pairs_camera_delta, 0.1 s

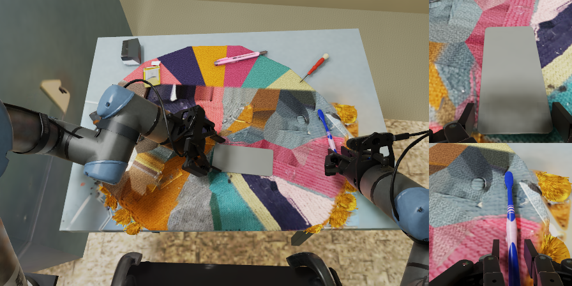R 304 24 798, -9 -31 95, 98 -18 4, 28. L 16 34 829, 73 38 56, -14 89 -43, 80. Camera 765, -5 -44 -90

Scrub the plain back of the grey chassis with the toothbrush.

R: position x=+1 y=+2 z=+11 rotation rx=-0.1 ry=+0.1 rz=+0.0 grip=-3 | L: position x=+0 y=+0 z=+0 grip=+1
